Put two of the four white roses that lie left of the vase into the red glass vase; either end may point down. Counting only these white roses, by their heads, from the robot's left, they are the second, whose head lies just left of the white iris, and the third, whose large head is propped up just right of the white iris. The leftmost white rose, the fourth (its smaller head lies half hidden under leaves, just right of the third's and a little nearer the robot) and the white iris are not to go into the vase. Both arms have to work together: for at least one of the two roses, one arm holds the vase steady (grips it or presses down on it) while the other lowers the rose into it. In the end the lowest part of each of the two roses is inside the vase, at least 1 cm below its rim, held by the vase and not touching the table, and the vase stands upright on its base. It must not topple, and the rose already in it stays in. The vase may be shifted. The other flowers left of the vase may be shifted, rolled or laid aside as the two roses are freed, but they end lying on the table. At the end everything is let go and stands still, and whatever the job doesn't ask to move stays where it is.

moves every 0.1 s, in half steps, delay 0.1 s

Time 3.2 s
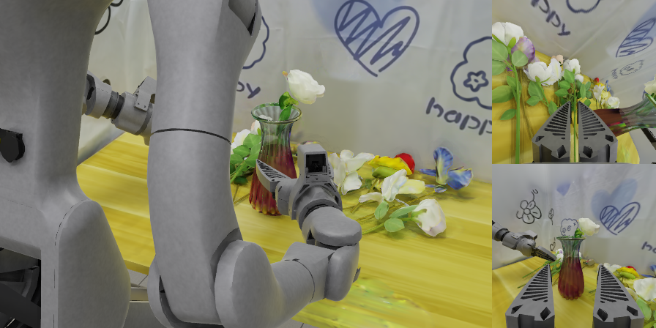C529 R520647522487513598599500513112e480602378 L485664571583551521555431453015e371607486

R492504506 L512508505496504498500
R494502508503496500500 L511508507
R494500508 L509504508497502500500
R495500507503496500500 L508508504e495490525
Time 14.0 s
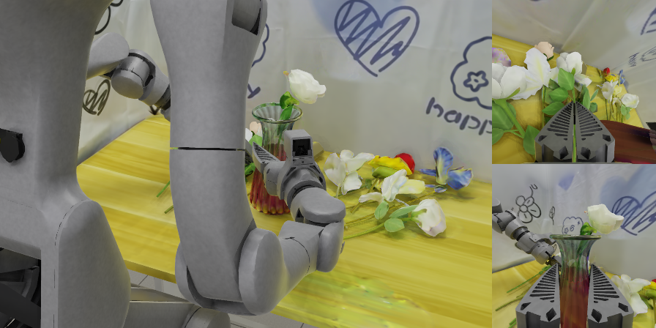C529 R514650545483509598599500517074e484610396 L504674575573567511563441449000e382597512

R499504498
R499504498
R499504498
R499504498
R499504498
R499504498
R499504498
R499504498
R499504498 L499478498506500498500
R499504498 L497454497510500494500
R499504498 L495434488513500491500
R499504498 L494424481517502489500
R499504498 L496438480515502490500
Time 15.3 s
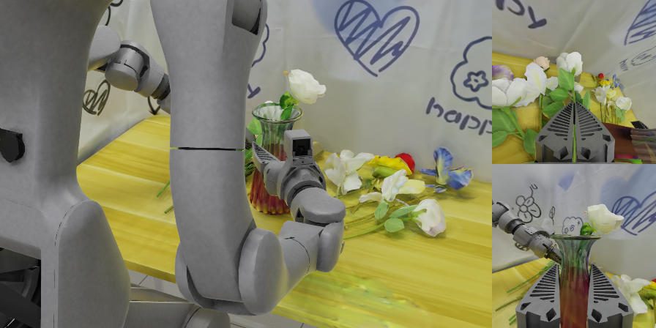C529 R514650545483509598599500517074e484610396 L504661575577562518559443443000e378599508

R499504498 L496456485509500492500
R499504498 L497478490
R499504498 L499492493
R499504498 L500498494
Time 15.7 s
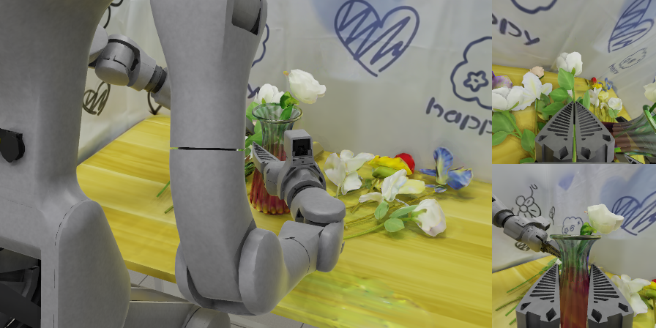C529 R514650545483509598599500517074e484610396 L503656574578559521558444440000e374601504

R499504498 L500498497
R499504498 L502498496
R499504498 L502498496
R499504498
R499504498
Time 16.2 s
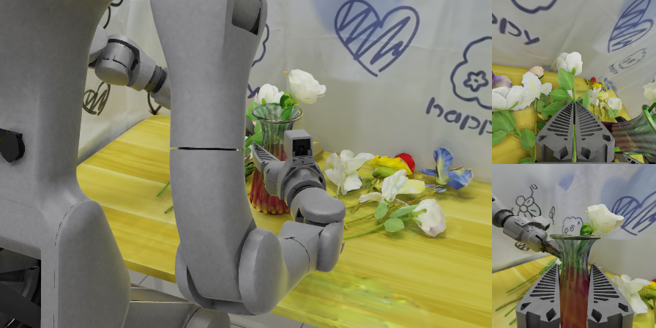C529 R514650545483509598599500517074e484610396 L504656574579558521558444440000e373601503

R499504498
R499504498 L502474499507500496500
R499504498 L504448499512500492500
R499504498 L506418498521500488500
R499504498 L506398495525502484500
